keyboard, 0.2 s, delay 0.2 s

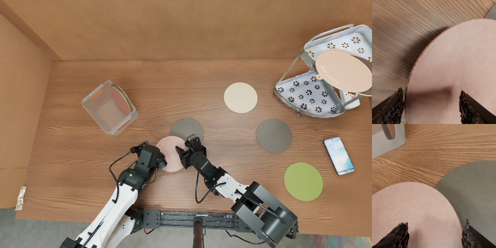R -69 885 150, -58 50 64, 81 33 48, 46. L -176 882 94, 12 91 39, 82 -31 48, 49. Camera 945, -6 96 27, 100 6 0

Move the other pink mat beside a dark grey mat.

R> a3 f10 s18 x1 L> a3 f8 s17 e1 x1
